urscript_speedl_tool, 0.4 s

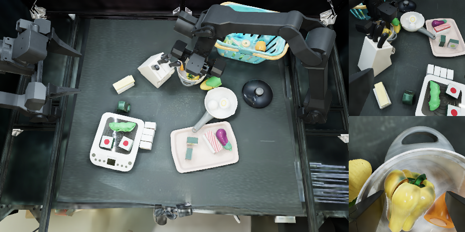R 71 721 370, -18 97 -17, -90 -10 42, 59. L -225 452 228, 76 64 7, 9 0 -100, 86. Camera 767, 0 96 27, 100 0 0

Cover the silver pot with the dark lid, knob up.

speedl(in_tool([0.019, -0.027, -0.155, 0.01, 0.00, 0.00]), a=5) # right
rq_move(79) # right
speedl(in_tool([0.000, 0.000, 0.000, 0.00, 0.00, 0.00]), a=5) # left
rq_move(0) # left
